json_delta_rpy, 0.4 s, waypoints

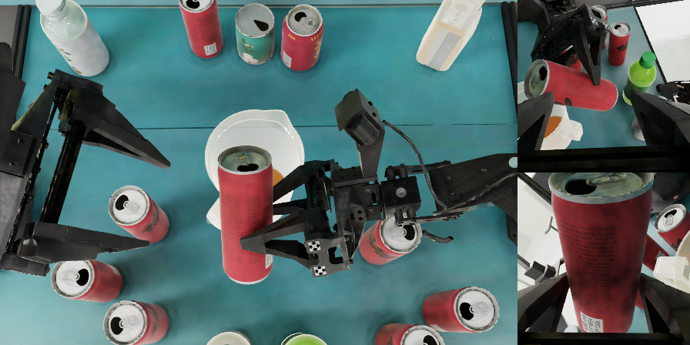R -62 17 256, -12 97 -21, 72 -6 -69, 55. L -68 102 395, -17 -86 -49, -98 18 1, 64. Camera -165 6 807, 28 1 -96, 0 -100 -1

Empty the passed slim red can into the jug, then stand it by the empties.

{"right": {"position": {"x": 14.0, "y": 9.7, "z": 8.7}, "rotation": {"roll": -2.5, "pitch": 16.4, "yaw": -5.7}, "grip": 0.67}, "left": {"position": {"x": 0.5, "y": -1.4, "z": -5.9}, "rotation": {"roll": 0.5, "pitch": -0.1, "yaw": 0.2}, "grip": 1.00}}
